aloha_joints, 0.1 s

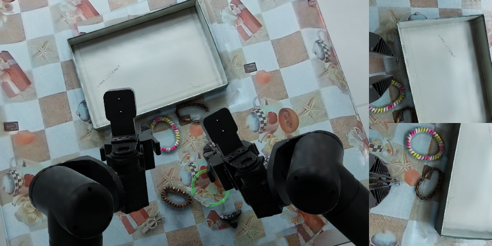R joints 0 -17 30 -117 -60 69 -52, 340 -54 25, 45 14 -88, 29 -96 -1, 11. L joints -4 6 -13 -115 57 83 55, 406 96 58, 47 -6 -88, -15 -99 -1, 28. Camera 196 48 1018, 21 -5 -98, -26 -97 0
[-0.072, 0.108, -0.228, -2.013, 0.994, 1.442, 0.956, 0.29, -0.006, -0.293, 0.516, -2.033, -1.053, 1.198, -0.906, 0.12]

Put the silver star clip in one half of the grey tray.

[-0.072, 0.108, -0.228, -2.013, 0.994, 1.442, 0.956, 0.29, -0.021, -0.299, 0.499, -2.071, -1.140, 1.230, -0.983, 0.00]
